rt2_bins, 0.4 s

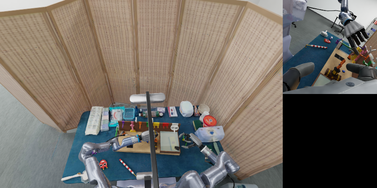R 320 -280 252, -13 97 -19, 88 20 44, 59, tips -15 89 130, -23 142 135, -28 81 85, -45 82 78, -63 85 73. L 425 -62 226, 64 -26 -73, -16 -97 21, 62, tips -2 83 132, 13 139 149, 16 84 79, 34 90 74, 51 88 66. Camera -105 22 1252, 69 -2 -73, -5 -100 -2

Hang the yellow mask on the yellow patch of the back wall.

0 131 110 131 124 134 95 89 128 127 129 128 129 128 128 128 128 128 128 128 128 128 128 147 103 111 152 118 133 212 128 128 128 128 128 128 128 128 128 128 128 128 128 128 128
